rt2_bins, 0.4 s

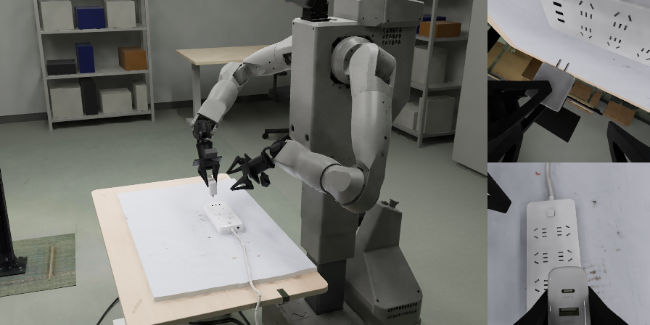R 434 -102 131, 1 61 -79, 100 -7 -4, 28. L 375 -46 159, 73 -40 -55, 13 87 -47, 71. Camera 967 1698 897, -32 -88 -34, -94 34 0

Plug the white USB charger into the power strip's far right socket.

0 129 129 121 129 119 131 255 122 143 120 108 154 123 50
